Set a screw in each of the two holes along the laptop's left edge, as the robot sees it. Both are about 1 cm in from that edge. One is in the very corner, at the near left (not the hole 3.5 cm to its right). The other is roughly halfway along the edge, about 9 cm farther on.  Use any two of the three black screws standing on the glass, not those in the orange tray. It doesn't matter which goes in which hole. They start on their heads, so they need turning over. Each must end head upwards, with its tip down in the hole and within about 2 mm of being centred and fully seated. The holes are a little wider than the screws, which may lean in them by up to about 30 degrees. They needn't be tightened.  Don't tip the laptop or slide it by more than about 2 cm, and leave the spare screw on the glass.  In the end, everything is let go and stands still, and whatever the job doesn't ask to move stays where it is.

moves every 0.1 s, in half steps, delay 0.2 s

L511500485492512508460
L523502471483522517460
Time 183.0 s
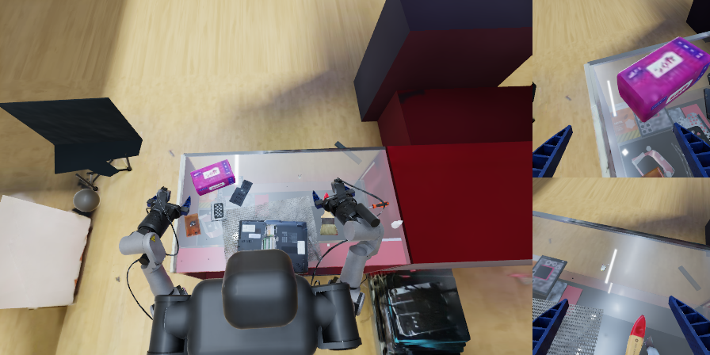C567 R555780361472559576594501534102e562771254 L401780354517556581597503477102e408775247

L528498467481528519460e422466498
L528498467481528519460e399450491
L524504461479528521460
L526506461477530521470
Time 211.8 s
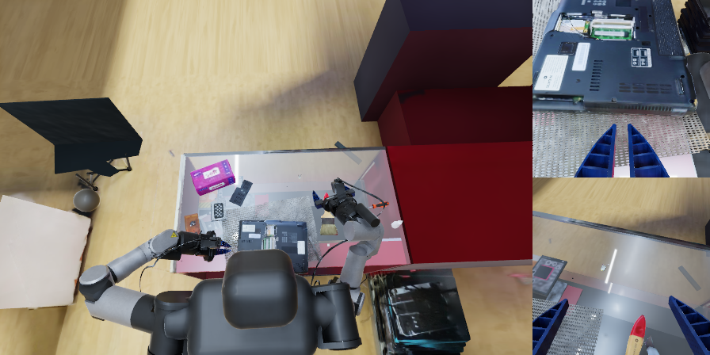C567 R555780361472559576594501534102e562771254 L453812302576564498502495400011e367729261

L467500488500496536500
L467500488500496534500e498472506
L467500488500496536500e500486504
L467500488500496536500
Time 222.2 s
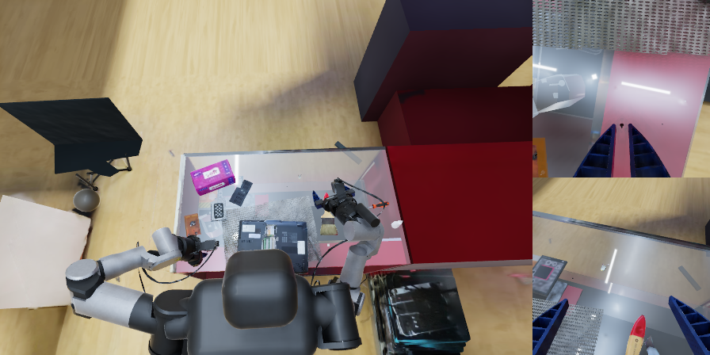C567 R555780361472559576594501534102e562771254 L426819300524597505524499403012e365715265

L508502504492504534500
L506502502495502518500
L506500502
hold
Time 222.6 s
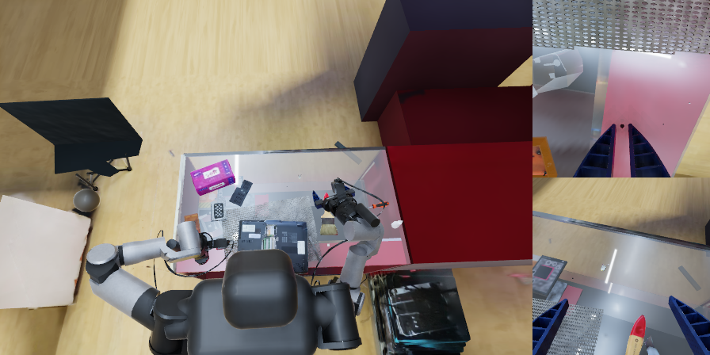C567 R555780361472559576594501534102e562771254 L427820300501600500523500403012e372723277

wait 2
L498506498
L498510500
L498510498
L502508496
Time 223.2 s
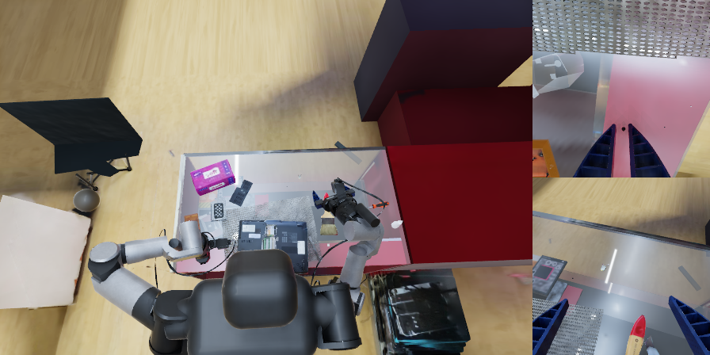C567 R555780361472559576594501534102e562771254 L427820301500600500524500403012e373723278

L502506496
L500504498
hold
hold
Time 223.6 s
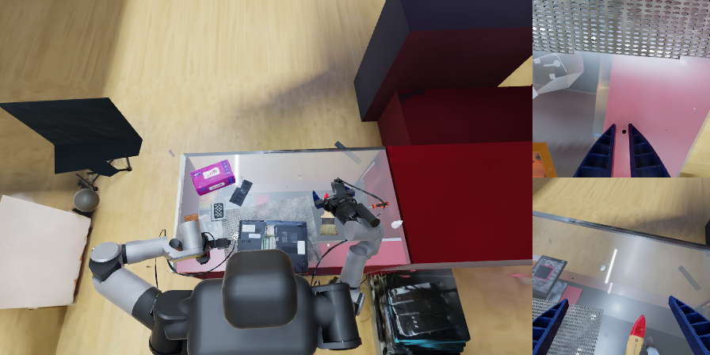C567 R555780361472559576594501534102e562771254 L427821301500600500524500403012e373724278

L502502496
L502502496
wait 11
L500500500500502500495
L500500500500502500495
L500500500500500500495
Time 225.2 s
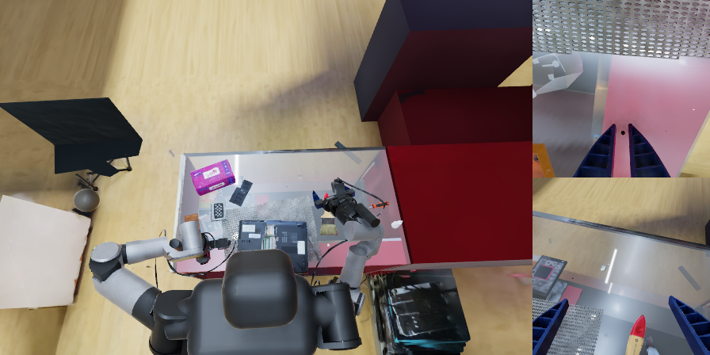C567 R555780361472559576594501534102e562771254 L427822301500600500523500403011e373724278

L500498500500500500495
hold
hold
hold
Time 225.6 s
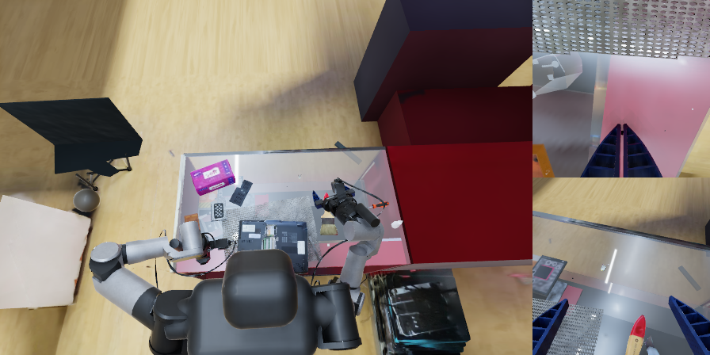C567 R555780361472559576594501534102e562771254 L427822300500600500523500403003e373724278

hold
L498500502500500500508
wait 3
L504484500502502492500
L510468495503504482500
L516470491503504474500
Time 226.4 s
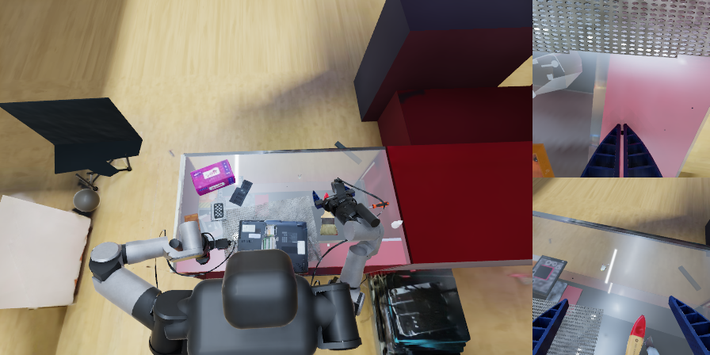C567 R555780361472559576594501534102e562771254 L427821300501600500522499403003e372723277

L521478485502506470500
L523486481502506468500
L525492479502506466500
L525494479500506466500
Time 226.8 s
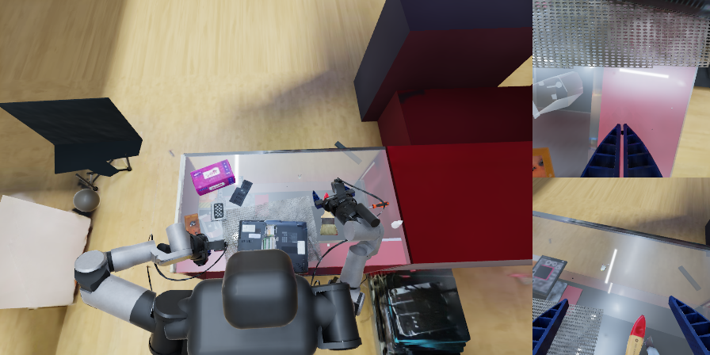C567 R555780361472559576594501534102e562771254 L432816299521598502517498402003e367716270

L523494479500506466500
L523494479500504466500
L523496479500504468500
L523496479500504468500
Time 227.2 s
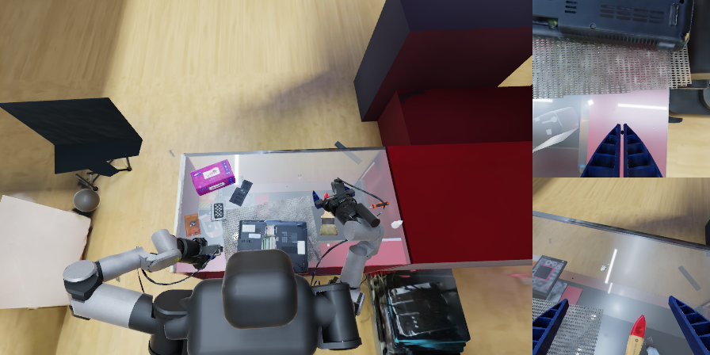C567 R555780361472559576594501534102e562771254 L438813295546589501510496401003e364712262

L525496479500504466500
L525496481500504466500
L527496481500504466500
L527494479500506466500
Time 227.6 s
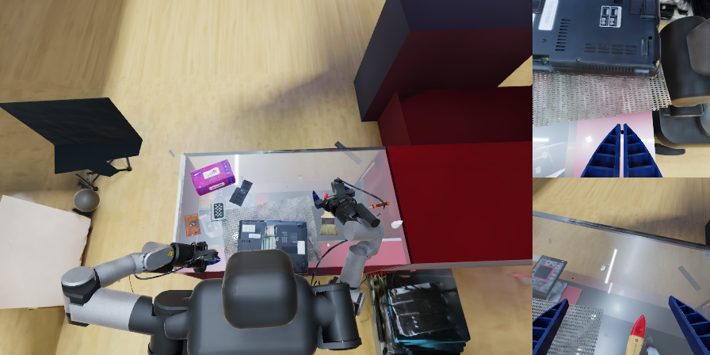C567 R555780361472559576594501534102e562771254 L444812291566575499503496400003e363714258

L527494479500506464500
L525494481500504466500
L521498485499504472500
L517498487499504480500
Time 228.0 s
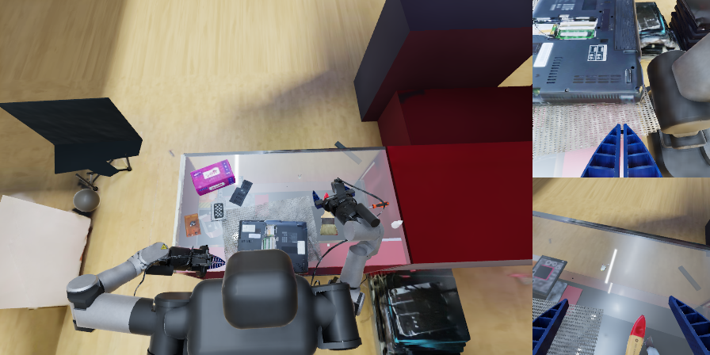C567 R555780361472559576594501534102e562771254 L449810287583556496497498400003e363723253

L516500491501502484500e511540481
L514502491499502486500e511538483
L512504491499502488500
L510504493501502488500
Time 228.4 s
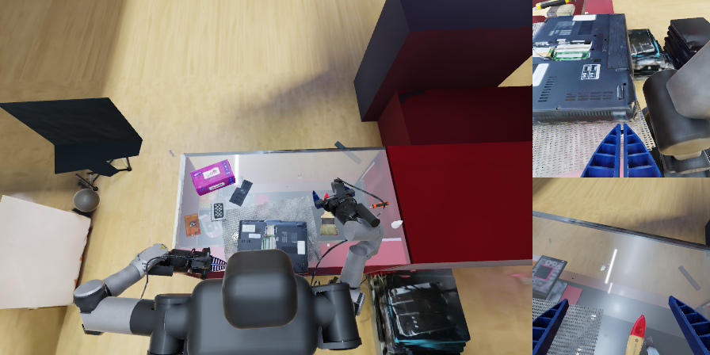C567 R555780361472559576594501534102e562771254 L453809284590544494494499400003e365731250

L510502493499502488500
L510502493499502490500
L508502496500500492500
L504502496
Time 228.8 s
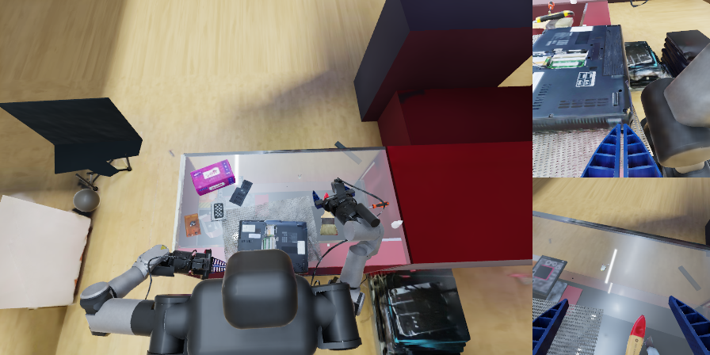C567 R555780361472559576594501534102e562771254 L455810283593536492492500400003e367737249

hold
hold
hold
L514500497
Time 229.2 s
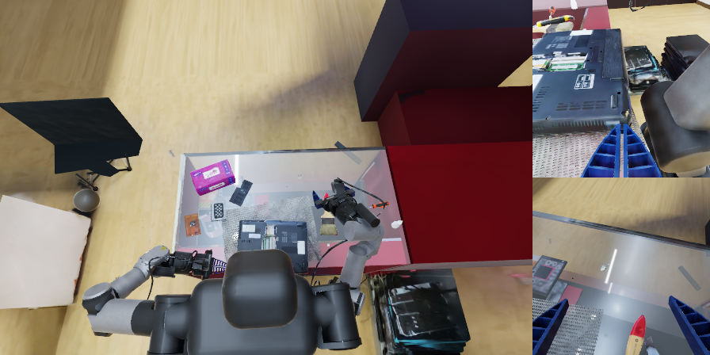C567 R555780361472559576594501534102e562771254 L455810283594534493492500400003e368739248

L524502499
L526504497
L520502497
L516502497
L516502499
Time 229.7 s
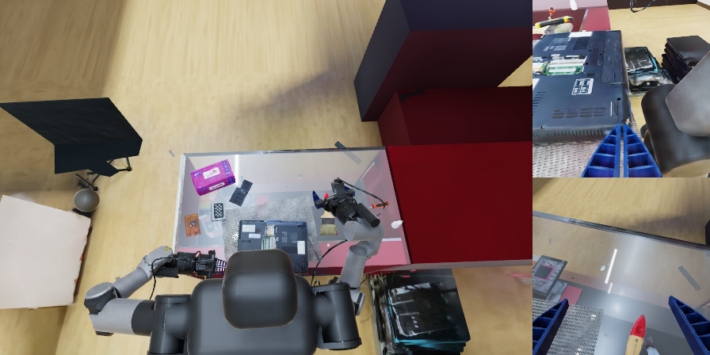C567 R555780361472559576594501534102e562771254 L459811282594534493493500400003e368740248

L514502499
L514500499
L508500500
L508502500
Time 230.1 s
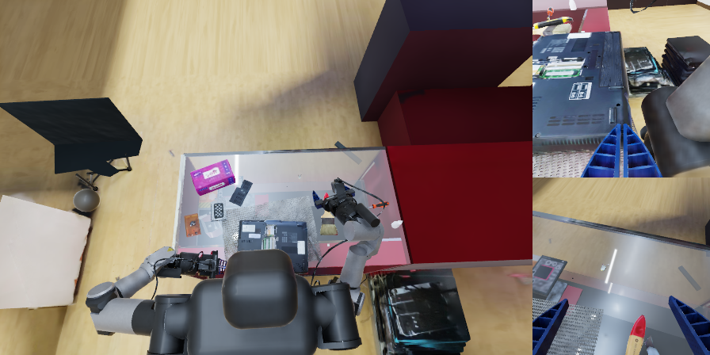C567 R555780361472559576594501534102e562771254 L462811282594534493493500400003e369741249

L508504500
L506502500
hold
hold
